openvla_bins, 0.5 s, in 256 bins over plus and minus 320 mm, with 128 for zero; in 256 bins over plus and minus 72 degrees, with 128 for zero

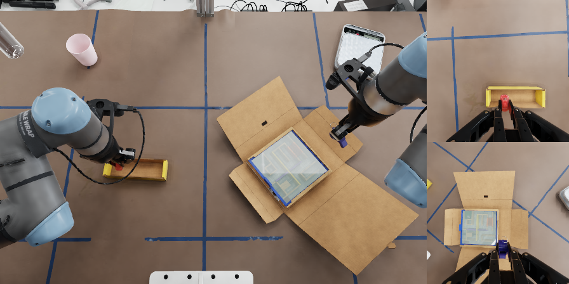R 313 -25 686, -5 35 94, 78 -57 25, 22. L -257 54 741, -1 34 94, 100 5 -1, 20. Camera 792, 1 -35 -94

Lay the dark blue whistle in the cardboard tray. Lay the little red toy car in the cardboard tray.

74 137 124 130 116 100 0 128 128 128 128 128 128 0
